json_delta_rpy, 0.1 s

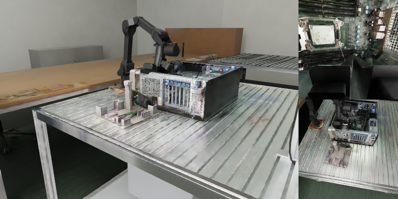R 291 98 97, 14 -24 -96, 52 -81 28, 0. Camera 1390 -309 373, -90 31 -30, 32 95 0

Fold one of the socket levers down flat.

{"arm": {"position": {"x": -6.0, "y": 9.9, "z": -4.7}, "rotation": {"roll": 3.0, "pitch": 1.9, "yaw": 0.2}}}
